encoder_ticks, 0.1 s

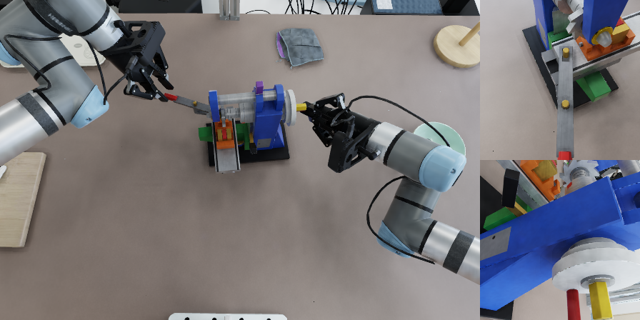R joints 34 -70 77 1 83 317, 570 -182 140, 65 64 -41, 50 4 87, 13. L joints -52 -135 -66 -126 -143 43, 610 149 146, -13 -41 -90, -94 33 -1, 32. Camera 211 -16 774, 34 -2 -94, 0 -100 1
2435,1251,2921,2060,2992,5658,13,1455,515,1294,610,421,2535,32

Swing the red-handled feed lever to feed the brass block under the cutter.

2435,1251,2921,2060,2992,5658,0,1468,507,1340,563,432,2524,32
